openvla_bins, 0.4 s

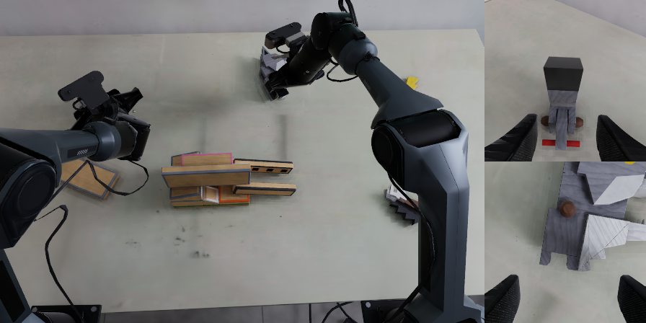R 104 -174 809, -24 24 94, 83 -45 33, 72. L -313 -121 747, -56 -37 74, 76 -58 29, 47. Camera 717, 2 -44 -90

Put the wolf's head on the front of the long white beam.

128 128 128 128 128 128 189 124 128 137 128 128 128 118
